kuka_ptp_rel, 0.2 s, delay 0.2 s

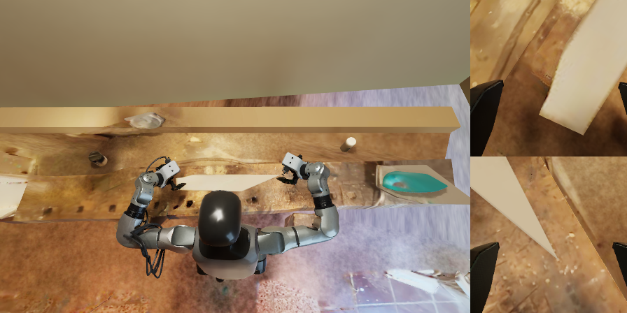R joints -36 -80 3 -5 34 38 76, 283 -209 103, 28 58 -76, 90 -43 1, 82. L joints -1 86 28 -24 -44 50 -58, 250 215 80, 39 -50 -77, -83 -55 -7, 82. Camera -40 -36 1045, 37 2 -93, 4 -100 -1

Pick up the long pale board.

R: PTP_REL {A1 -6.07, A2 3.84, A3 7.29, A4 -2.58, A5 -3.94, A6 0.88, A7 0.94}
L: PTP_REL {A1 -23.01, A2 -1.97, A3 -21.88, A4 -0.71, A5 5.91, A6 1.40, A7 -5.20}
